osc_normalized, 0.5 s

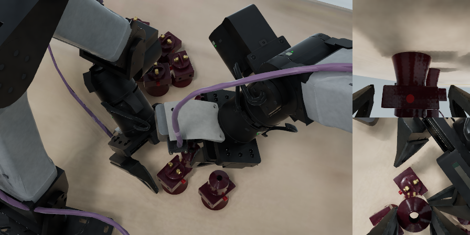R 141 38 113, -16 48 -86, 91 40 5, 28. L 133 75 41, -37 -62 -69, 86 -50 -2, 74. Camera -117 2 711, 45 12 -89, 25 -97 0

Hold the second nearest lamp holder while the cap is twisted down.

[0.002, -0.001, -0.006, -0.007, -0.007, -0.002, 1.00, -0.002, -0.002, 0.000, 0.000, 0.000, 0.000, -0.65]
